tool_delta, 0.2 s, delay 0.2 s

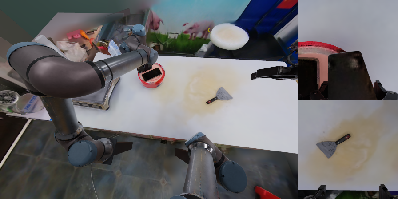R 438 328 234, 3 88 48, -100 -2 9, 88. L -79 646 592, 0 100 1, -44 -1 90, 77. Camera 743, -4 91 40, 100 5 0

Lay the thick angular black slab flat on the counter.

L502489459501500470460
